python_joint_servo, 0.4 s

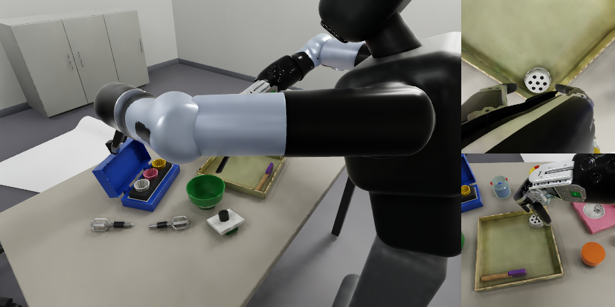R joints -106 -34 96 -79 6 25 33, 395 -9 39, 0 0 -100, 66 75 0, 56, tips 1 8 146, -9 80 135, -10 40 76, -28 43 76, -45 48 72. L joints -94 56 -73 -49 -37 -31 -19, 521 289 138, 28 15 -95, 55 -83 3, 37, tips -21 13 141, -11 66 128, 0 49 79, 16 48 69, 34 54 70. Camera -32 591 496, 49 -67 -56, -81 -59 0
right.servo_j([-1.858, -0.591, 1.679, -1.374, 0.106, 0.434, 0.571])
right.gripper.move(0.056)
right.move_thumb(0.001, 0.008, 0.146)
right.move_index(-0.009, 0.080, 0.135)
right.move_middle(-0.010, 0.040, 0.076)
right.move_ring(-0.028, 0.043, 0.076)
right.move_little(-0.045, 0.048, 0.072)
left.servo_j([-1.647, 0.982, -1.269, -0.863, -0.644, -0.539, -0.338])
left.gripper.move(0.037)
left.move_thumb(-0.021, 0.013, 0.141)
left.move_index(-0.011, 0.066, 0.128)
left.move_middle(0.000, 0.049, 0.079)
left.move_ring(0.016, 0.048, 0.069)
left.move_little(0.034, 0.054, 0.070)

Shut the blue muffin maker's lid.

right.gripper.move(0.062)
right.move_index(-0.009, 0.079, 0.135)
left.servo_j([-1.710, 0.883, -1.336, -0.670, -0.896, -0.651, -0.051])
left.gripper.move(0.035)
